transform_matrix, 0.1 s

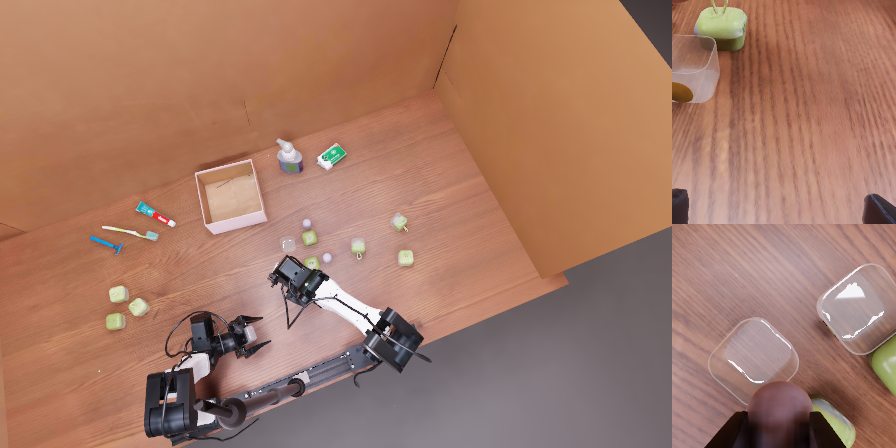R 248 -92 103, 22 17 -96, 69 -72 3, 23. L 174 55 51, 0 -91 -41, -100 0 1, 69. Camera 3 -113 1429, 28 -11 -95, -37 -93 0
right matrix: 0.687 0.692 0.225 0.248 0.671 -0.722 0.172 -0.092 0.281 0.033 -0.959 0.103; gripper: 0.023
left matrix: 0.008 -1.000 -0.001 0.174 -0.414 -0.002 -0.910 0.055 0.910 0.008 -0.414 0.051; gripper: 0.069

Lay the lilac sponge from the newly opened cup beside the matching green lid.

right matrix: 0.669 0.709 0.222 0.242 0.690 -0.704 0.169 -0.135 0.276 0.040 -0.960 0.109; gripper: 0.021
left matrix: 0.006 -1.000 0.000 0.174 -0.413 -0.002 -0.911 0.055 0.911 0.005 -0.413 0.051; gripper: 0.070
